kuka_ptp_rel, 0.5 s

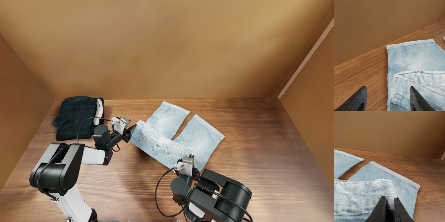R joints 54 97 6 82 73 -4, 265 -160 139, 94 -34 -5, -32 -92 23, 9. L joints -4 108 38 57 30 13, 451 138 140, 81 -55 -19, -57 -81 -11, 42. Camera -41 -67 838, 64 2 -77, 1 -100 -3

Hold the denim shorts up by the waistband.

R: PTP_REL {A1 0.09, A2 -0.03, A3 0.05, A4 -0.27, A5 0.58, A6 0.23}
R: GRIP(0.0)
L: PTP_REL {A1 -0.03, A2 -0.02, A3 -0.18, A4 0.14, A5 -0.20, A6 -0.09}
L: GRIP(41.9)
